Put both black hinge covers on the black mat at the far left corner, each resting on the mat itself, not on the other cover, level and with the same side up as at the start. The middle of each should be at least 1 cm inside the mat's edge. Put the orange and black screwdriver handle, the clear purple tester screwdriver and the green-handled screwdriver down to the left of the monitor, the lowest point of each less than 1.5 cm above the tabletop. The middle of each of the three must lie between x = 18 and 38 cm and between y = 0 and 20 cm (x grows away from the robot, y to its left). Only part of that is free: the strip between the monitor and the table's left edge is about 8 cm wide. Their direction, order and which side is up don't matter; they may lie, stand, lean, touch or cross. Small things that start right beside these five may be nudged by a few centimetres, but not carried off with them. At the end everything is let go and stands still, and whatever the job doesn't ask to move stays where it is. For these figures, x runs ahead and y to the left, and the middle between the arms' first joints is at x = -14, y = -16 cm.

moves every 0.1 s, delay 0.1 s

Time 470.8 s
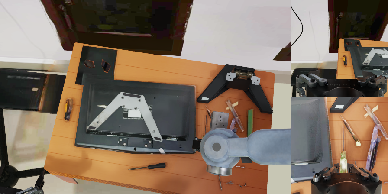C573 R545783295503599517599500485018e624668276 L422738276513559580599496487104e450699134

R501500500500500500495
R501500501500500500495
R500500500500500500495
R500496500500500500504
R500491500
R499478501
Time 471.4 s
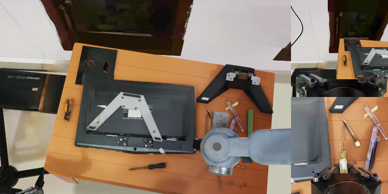C573 R546782295503599517599500485018e625668276 L422738276513559580599496487104e450699134

R498467501
R497477502
R497492501
hold
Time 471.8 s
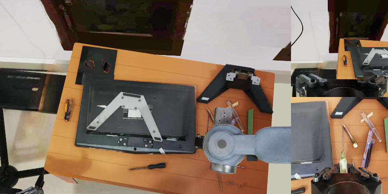C573 R546774295503599517599500485018e627664275 L422738276513559580599496487104e450699134

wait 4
R498487500500500501500
R497474500500500502500
R492467502502499503500
R488466500502499504500
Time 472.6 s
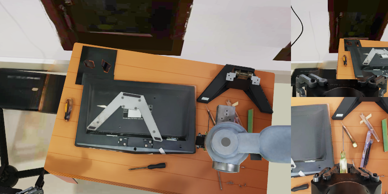C573 R545767295501599517599502485017e628661274 L422738276513559580599496487104e450699134

R482468499501500504500
R479470500501500503500
R466472500501499505500
R456472499501499506500
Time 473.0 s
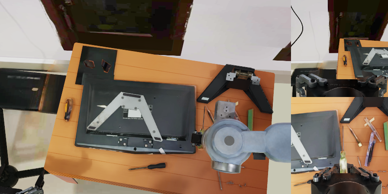C573 R537754294496598517599507485017e628658276 L422738276513559580599496487104e450699134

R457480499502499505500
R462488499502499504500
R466492497500499504500
R465494499500500503500
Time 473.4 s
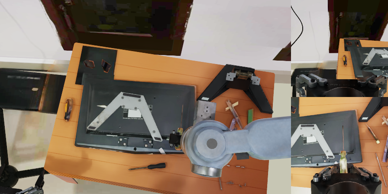C573 R521747293489598519598514486017e618659285 L422738276513559580599496487104e450699134

R464497499501500503500
R464499498501499503500
R465500498500500503500
R464500499500500503500
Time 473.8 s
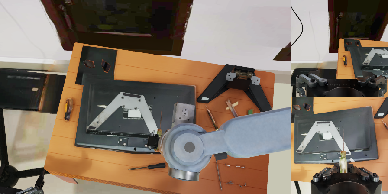C573 R506745291484597519597518487017e606662292 L422738276513559580599496487104e450699134

R464501499500500503500
R464501498501500503500
R464501499
R465501498500500502500
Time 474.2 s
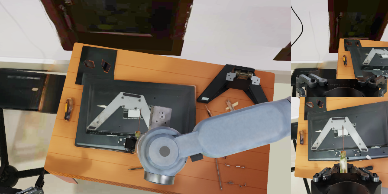C573 R492745290480596520597522487017e593665298 L422738276513559580599496487104e450699134

R464501499500500503500
R463502499500500503500
R463502499501500503500
R464503500501501504500e472516502
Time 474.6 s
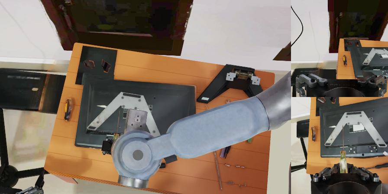C573 R477745289477595520596526488017e580668301 L422738276513559580599496487104e450699134

R464504499500501504500e473518500
R465506497500500503500
R465507498501500504500
R465511499501500504500
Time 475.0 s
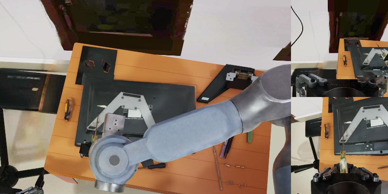C573 R462746287471594521594532488017e568674301 L422738276513559580599496487104e450699134

R467513498500500503500
R469516498500500503500
R471520499e479523491
R478528499500501502500e486528488
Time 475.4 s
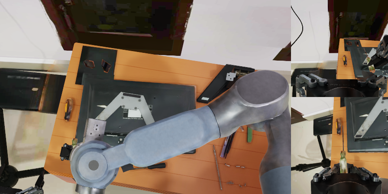C573 R448751286467592522592536489018e559679299 L422738276513559580599496487104e450699134

R483532498500501503500
R492537499
R495538499500500501500
R497536501500500502500e505529483
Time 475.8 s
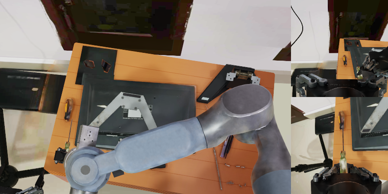C573 R442764286463590522591540488018e556688295 L422738276513559580599496487104e450699134

R500523500e505524486
R499520500
R494518503
R496519502
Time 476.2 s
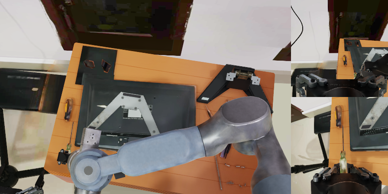C573 R441773287462590522590541488018e557696290 L422738276513559580599496487104e450699134

R497516501e498515489
R497513501e499516489
R498511498
R498506500
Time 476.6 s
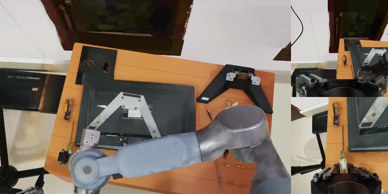C573 R440780288462590522591541488018e557701287 L422738276513559580599496487104e450699134

R497504500
R497506500
R497507499
R498507499e499510492
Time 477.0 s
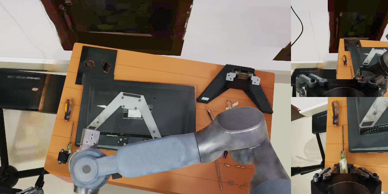C573 R439781288462590522590541488018e556702286 L422738276513559580599496487104e450699134

R497503499500500500514e498510492
R496501498499500500510
R496499500500500500507
hold
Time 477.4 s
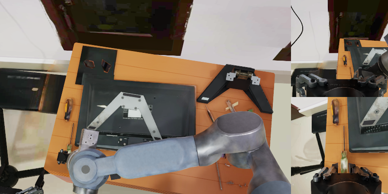C573 R439782288462590522591541488027e556704284 L422738276513559580599496487104e450699134

hold
hold
R501494498
R504488496
R508478495
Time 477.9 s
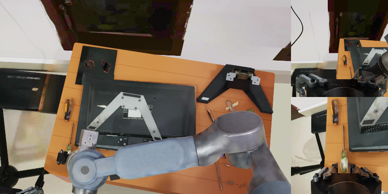C573 R439781287463590522591540488027e556704284 L422738276513559580599496487104e450699134

R513472494
R519473495499500500494e519495504
R524477497499500499494e522494504
R530485502498501499500
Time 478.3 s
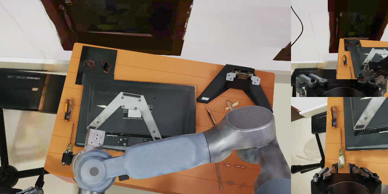C573 R446772286464591522591539487024e562701287 L422738276513559580599496487104e450699134

R532490504498501498500
R534494507498501497500
R532493505498501498500
R534494507498502498500
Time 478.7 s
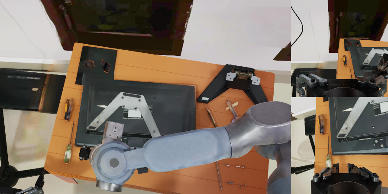C573 R460768288468593519592535484022e573698289 L422738276513559580599496487104e450699134

R532495505498501498500e527484504
R533495506499501498500e527481505
R535495507499501498500
R534497505498501497500
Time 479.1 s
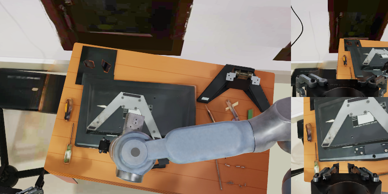C573 R474766292471594518593532481022e585692290 L422738276513559580599496487104e450699134

R532496506498501497500
R533496506498501498500
R534497507498502498500e527482496
R533497506498502497500e526481496
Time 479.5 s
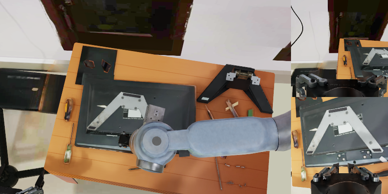C573 R488765295475596515594527478022e596688288 L422738276513559580599496487104e450699134

R535497507499501497500
R534499506498501497500
R534499507498501497500
R534498507498502498500
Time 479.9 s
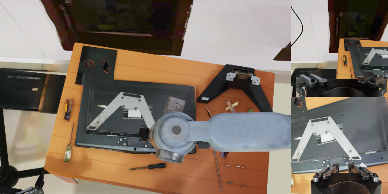C573 R502765298480597513594522476022e607681285 L422738276513559580599496487104e450699134

R534499506498502498500
R533499507498501497500
R534499507498502497500
R534499508498502497500
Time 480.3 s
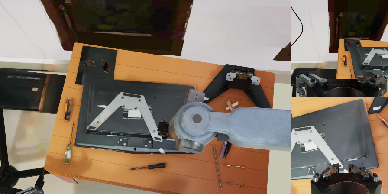C573 R517765301484598510595518473022e616677280 L422738276513559580599496487104e450699134

R534499507498502498500
R535500508498502498500
R535500507498502497500
R534500508498502497500e515496483
